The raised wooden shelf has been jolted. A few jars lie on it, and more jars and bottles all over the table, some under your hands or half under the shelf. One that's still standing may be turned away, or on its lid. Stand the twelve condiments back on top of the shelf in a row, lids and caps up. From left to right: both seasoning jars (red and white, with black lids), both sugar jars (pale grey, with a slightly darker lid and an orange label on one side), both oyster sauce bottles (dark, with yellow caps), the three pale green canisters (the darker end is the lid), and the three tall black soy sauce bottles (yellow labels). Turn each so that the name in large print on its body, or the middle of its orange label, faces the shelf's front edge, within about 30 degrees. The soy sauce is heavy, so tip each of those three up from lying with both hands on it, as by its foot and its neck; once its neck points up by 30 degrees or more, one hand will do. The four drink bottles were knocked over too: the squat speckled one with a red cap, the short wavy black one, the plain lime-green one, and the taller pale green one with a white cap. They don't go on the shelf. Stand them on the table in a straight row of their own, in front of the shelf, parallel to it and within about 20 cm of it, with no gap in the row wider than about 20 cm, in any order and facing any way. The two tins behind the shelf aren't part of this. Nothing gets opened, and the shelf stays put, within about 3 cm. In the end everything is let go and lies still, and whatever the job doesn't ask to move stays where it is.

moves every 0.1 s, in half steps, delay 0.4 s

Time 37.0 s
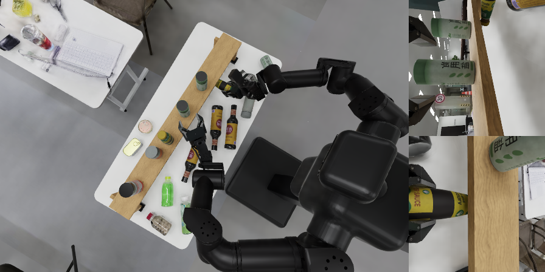C582 R530762355444575536554500584050e642699338 L480726306461529588409503459076e501656193

R565492466494494493490 L538446481497488486500
R552486463496494499490 L541446478496488483500
R538478459499492504490 L544444477494486483500
R528480464499494504490 L535450482497488486500
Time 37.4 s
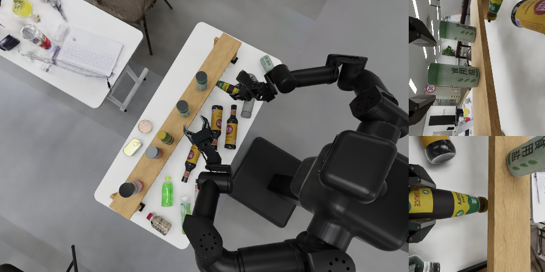C582 R540760349446578530551502586050e651694341 L486720301458537583413510451076e500649188

R500468457501494513490 L543444479496488483500e505482467
R472448446506494524490 L550438466492482477500e506478464
R453436434509494532490e507532473 L559424470494482476500
R444436430508494533490e497546464 L559426470496482479500
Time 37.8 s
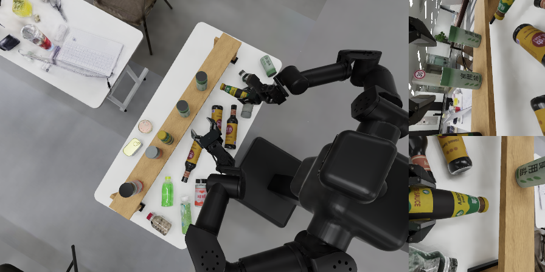C582 R549756341444579526547504588050e660689342 L494711296454546576421518441076e501642182

R450446437506496528490 L535452484498492488500
R458454449506496524490 L511478500
R461456452504496523490 L499494504
R474472468502498516490 L499494504
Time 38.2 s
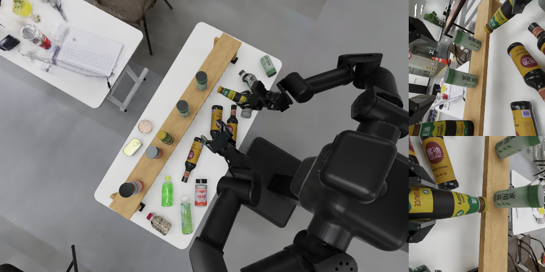C582 R542744332429565529542506591050e662691339 L504701288453559565434525429076e502638177

R475472466502496516490 L499496504
R466462462505496519490 L499496502
R458454453506496524490
R455456452506494528490
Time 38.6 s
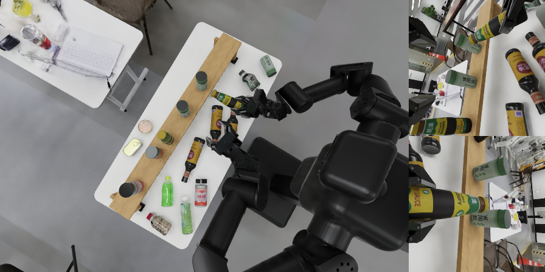C582 R533734323419550530539508592050e659698334 L507697286454561564436527428076e502636175

R454464449505490530490
R467480463503492520490
R468488466504492521490
R459484462507488531490
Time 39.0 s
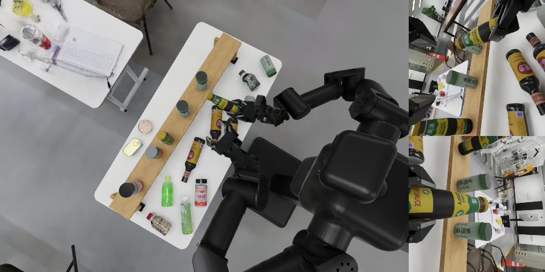C582 R526726316411535530536509593050e656702330 L507696287454561564436527428076e502635175

R456490454506484533490
R456494459506484533490
R476500475501492518490
R478498478503494514490
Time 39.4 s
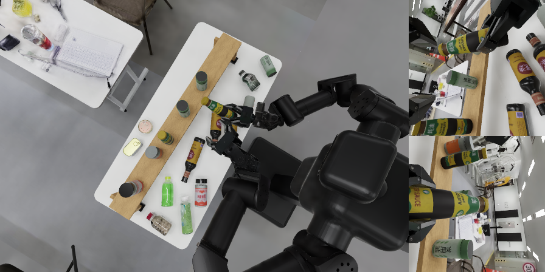C582 R518720309405515526527511596050e652707325 L507696287454561565436527428076e502635175

R474490474506490522490
R473494472504490521490e468520466
R483500483502494512490e482514475
R486498486501496509490
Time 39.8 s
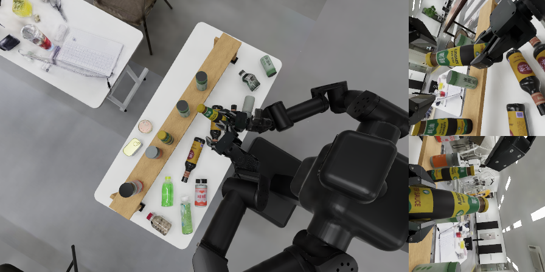C582 R511718303402496518517511598050e647712320 L507696287454561565436527428076e502635175

R486496486502496512490
R485494483502494512490
R487498484501494509490
R489496485501496507490
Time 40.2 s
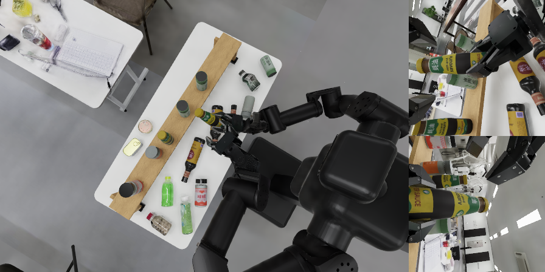C582 R507717299402484512511510599050e642715315 L507696287454561565436527428076e502635175

R490496483503494508490
R488494482503494510490
R492498488500498506490
R497500490
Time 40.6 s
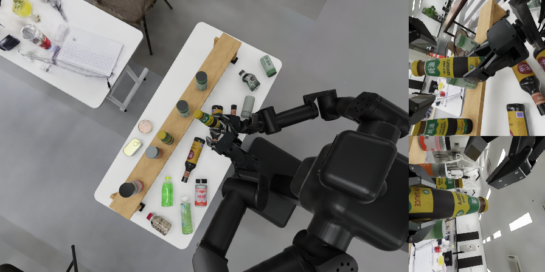C582 R504716297403477509507509599050e638716313 L507696287454561565436527428076e502635175

R501500492
R501500492
R501500492
R501500492
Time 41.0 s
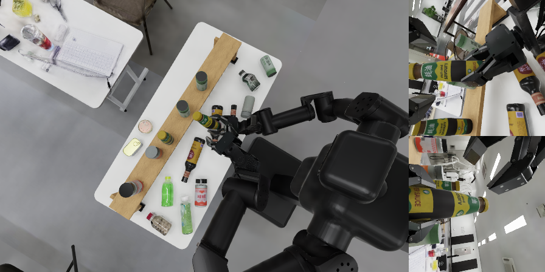C582 R503715296404472507505508600050e635717311 L507696287454561565436527428076e502635175

R500500494
hold
hold
hold
hold
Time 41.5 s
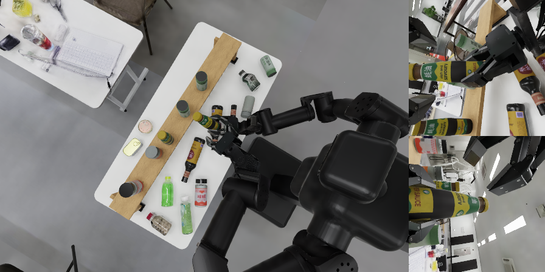C582 R503715295404472507505509600050e635717311 L507696287454561565436527428076e502635176

L495508507
L490514513
L481530527
L475538531
L480534524
L485526520
L486524518
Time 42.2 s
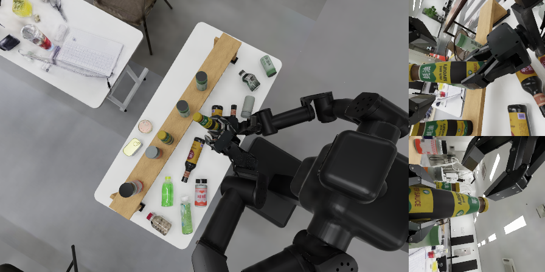C582 R503715295404472507505509600050e635717311 L506698289454561565436528429076e502636177

L487522516
L490518513
L494514510
L494514509
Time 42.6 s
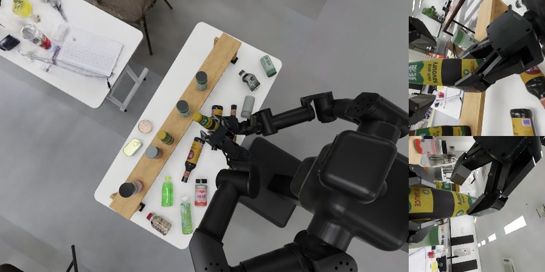C582 R503715295404472507505509600050e635717311 L501703294454561565436527429076e501638183

L494514509
L495514507
L495512507
L499510504500500500460
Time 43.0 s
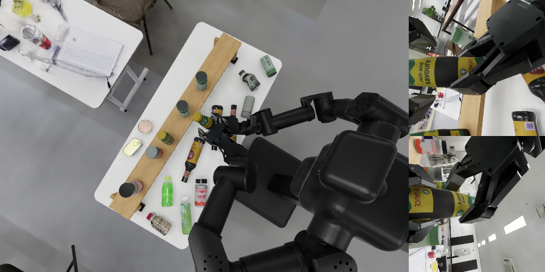C582 R503715295404472507505509600050e635717311 L499706297454561565436527428076e501639186

L500506500500500500460
L500504500498500499463
L502502501498500499479
L502502501500500500479e499508497
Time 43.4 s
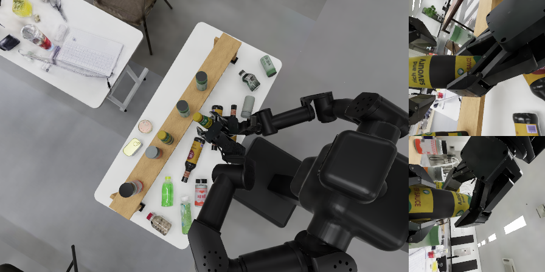C582 R503715295404472507505509600050e635717311 L498708299454561565436527428070e500640187

L502502501500500500479e499510497
hold
hold
hold
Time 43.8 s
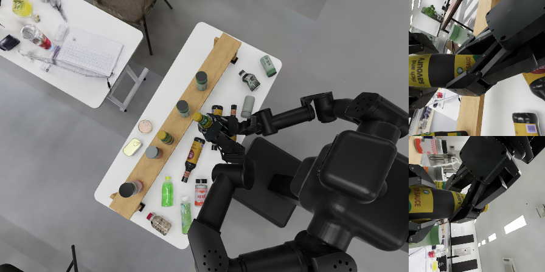C582 R503715295404472507505509600050e635717311 L498708299454561564436527428048e500640188

hold
R501500498500498500524
R501502498500498500524 L500500500
R502504501501500498519
R502512505501502496505 L497494503
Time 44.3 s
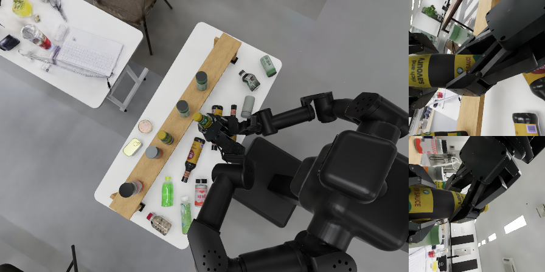C582 R503715295404472507505509600050e635717311 L498708299454561564436527428048e500641187

R509514506 L487496501503498503490
R517518505 L477498497502496505490
R540526503 L453506488501494509490
R556532501 L432512481501494513490
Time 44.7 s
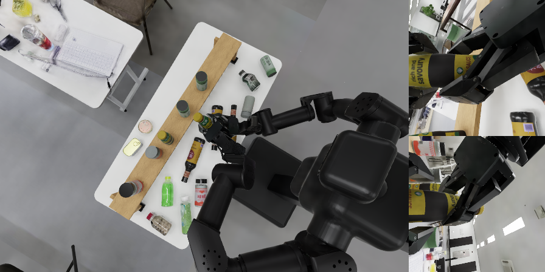C582 R503714294405471506503508600071e635717311 L498709299454562564436527428048e500642187

R542530504 L448510485501494509490
R546530503 L451510487500494511490
R562530501 L441508487501492518490
R558536502 L443512486500490515490
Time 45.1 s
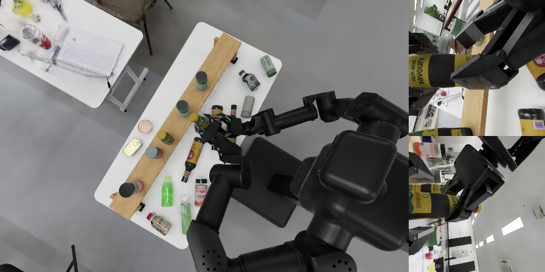C582 R508715294405470506503508600072e639717312 L492709298450558564436525427048e500642187

R529528503 L448514494501490520490
R509516504 L443512503501488529490
R502512505 L439518512501486530490
R502512505 L448518522501486529490e504546549
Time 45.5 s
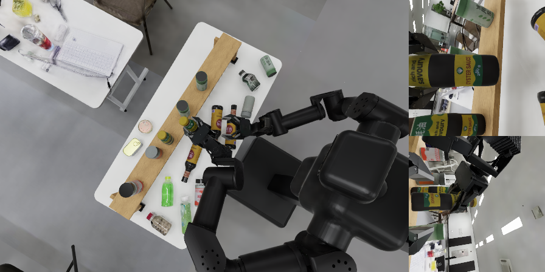C582 R518718293405470506503508600072e646716312 L481711295441552562437519424048e500644186

R502514505 L469512518501492518490e503534529
R502514505 L475514514503494510490
R502512505 L472512515502494512490
R500508504 L475516514499494513490
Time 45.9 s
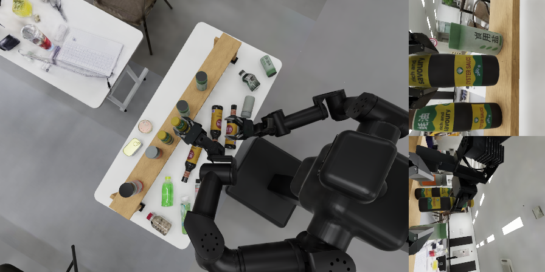C582 R520719293405471506503508600072e648715312 L469713297426537557442507419048e500648193

R499504502 L484512509501496509490
L490512504
L493514501
L495514502499498502490
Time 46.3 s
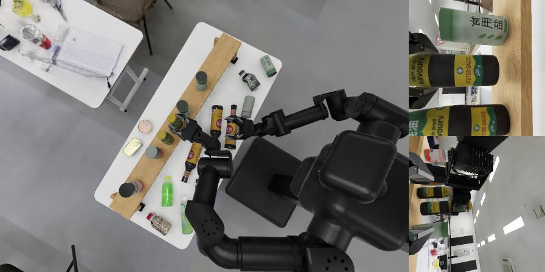C582 R520720293404472506504508600072e649715312 L463715300421529553445502417048e501654199

L495514502
L495514502501498503490
L493514501
L495510502
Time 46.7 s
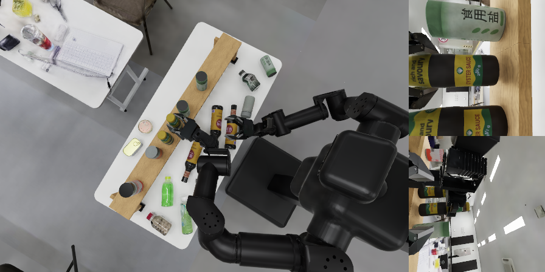C582 R520720294404472506504508600072e649715312 L461718301419527552446501416048e502657202

L497504501
hold
hold
hold
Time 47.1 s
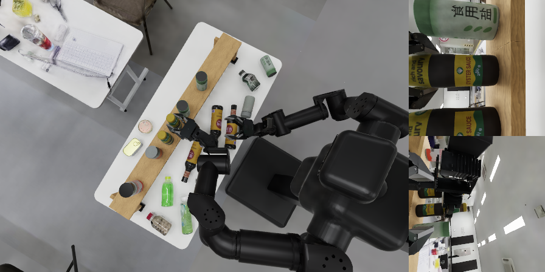C582 R520720294404472506504508600072e649715312 L460721302418526552447501415048e503660203

hold
L501502498499500502518
L502500501502500501518
L501500498500500500514
hold
L506498496
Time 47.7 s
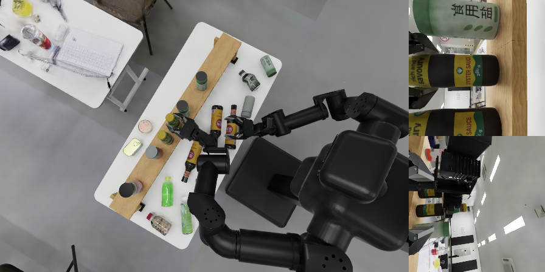C582 R520720294404472506504508600072e649715312 L460721302418525552447501415049e503660204

L512496492
L525490480
L537484472
L539480462
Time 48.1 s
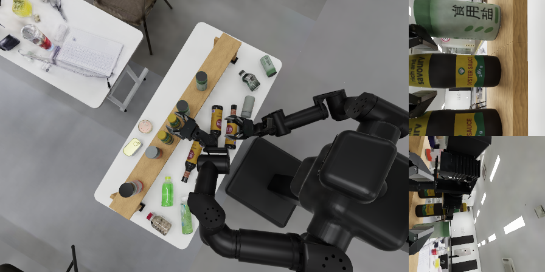C582 R520720294404472506504508600072e649715312 L460720302418525552447501415064e503660204

L535478451
L510482437499504497526
L489486431497508497526
L482490448496504499517
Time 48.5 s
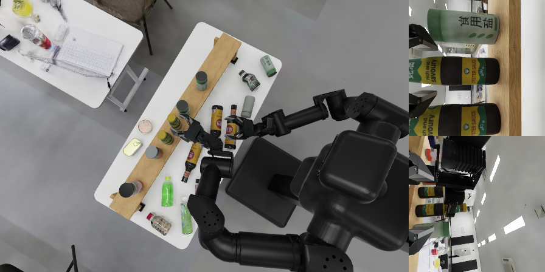C582 R520720294404472506504508600072e649715312 L466718298418525552447501415064e502658200

L481492451496504499500e502490436
L475492445497506497500e505488422
L464490434497502497500
L469490438496504499500
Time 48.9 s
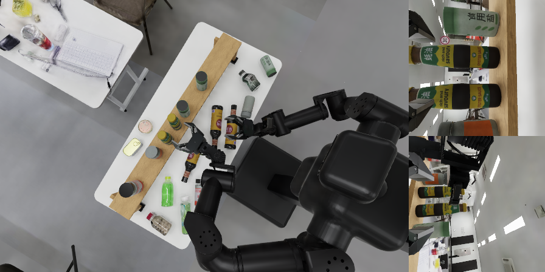C582 R520720294404472506504508600072e649715312 L468715287420526554444501417087e501653188

L469492433496506499500
L468492435497506497500
L466490435497504497500
L466490435496506499500
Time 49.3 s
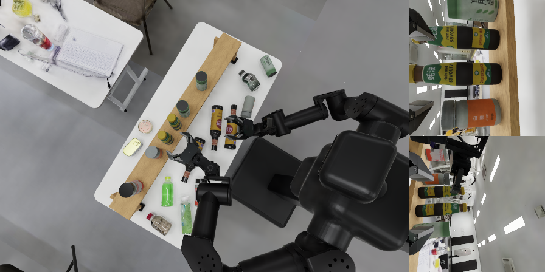C582 R520720294404472506504508600072e649715312 L463713276423529557440500420089e502650174

L468492435496506499500e534500427
L467494437497504497500e536506432
L465494436499504497500
L464494438498506499500
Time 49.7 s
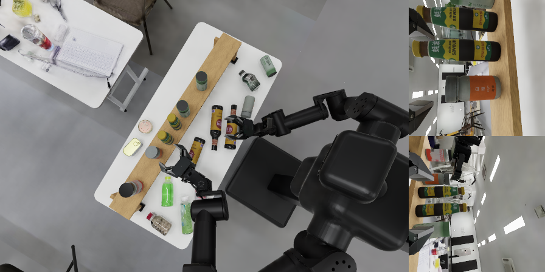C582 R520720294404472506504508600072e649715312 L456712263427532561436500423089e506647160

L461500435496506499500
L460502434495506496500
L461504435495506496500
L461502437496506499500
